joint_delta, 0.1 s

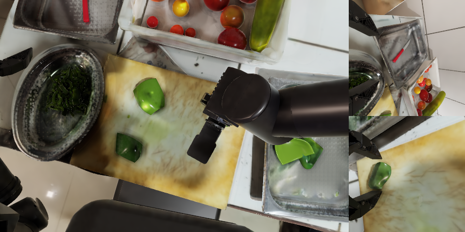R joints 67 -162 -42 -123 0 25 52, 358 -85 18, 18 -13 -97, 26 96 -8, 80. L joints 3 7 48 -130 -31 47 -91, 374 444 134, 76 -30 -58, -37 -93 1, 103. Camera 168 5 770, 19 5 -98, 27 -96 0

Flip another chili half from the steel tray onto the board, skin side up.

R499500499499498499501501
